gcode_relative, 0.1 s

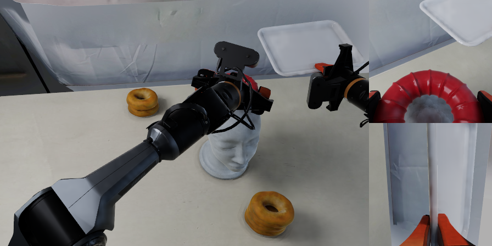R 509 -365 234, 92 9 -37, 37 4 93, 8. L 414 -120 288, 75 -43 -51, -50 -87 0, 93. Camera -17 33 727, 61 -5 -79, -8 -100 0

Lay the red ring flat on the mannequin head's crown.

T1 G91 G1 X0.0 Y0.0 Z0.0 A0.0 B0.0 C0.0 S0.0
T2 G91 G1 X0.0 Y0.0 Z0.0 A0.0 B0.0 C0.0 S52.3
